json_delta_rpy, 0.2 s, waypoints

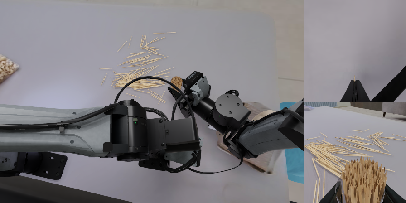R 295 15 38, 56 81 -14, 82 -57 0, 38. L 102 19 42, 5 -18 -98, -100 -3 -4, 2. Camera 47 -9 550, 34 16 -93, 19 -98 -10

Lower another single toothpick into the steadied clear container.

{"right": {"position": {"x": -0.9, "y": -1.2, "z": -1.8}, "rotation": {"roll": -0.8, "pitch": 0.6, "yaw": 0.0}, "grip": 0.32}, "left": {"position": {"x": 31.9, "y": -3.3, "z": 42.9}, "rotation": {"roll": -16.1, "pitch": -3.3, "yaw": 7.1}}}
